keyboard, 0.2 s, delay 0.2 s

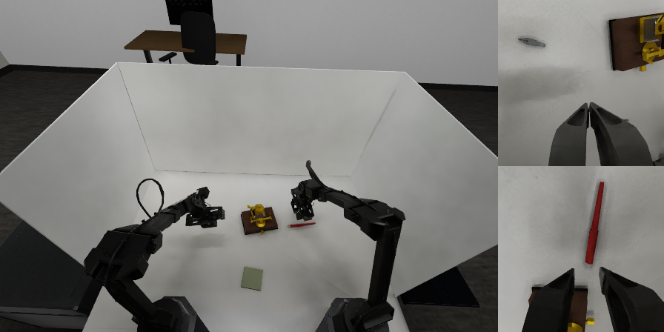R 245 859 533, -1 100 1, 25 1 -97, 29. L -113 803 447, 33 93 18, 94 -34 1, 0. Camera 943, 2 72 70, 100 -3 0

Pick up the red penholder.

R> d2 f8 e1 L> w1
